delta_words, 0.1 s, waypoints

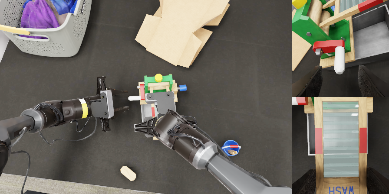R 51 727 196, 0 96 29, 100 -1 5, 60. L -68 750 281, 79 50 35, 7 50 -86, 43. Camera 854, 0 93 36, 100 0 0

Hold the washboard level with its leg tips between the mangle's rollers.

R left 4 down 1 away 1 tipleft 1 close 11 L left 2 up 2 tipright 1 close 1
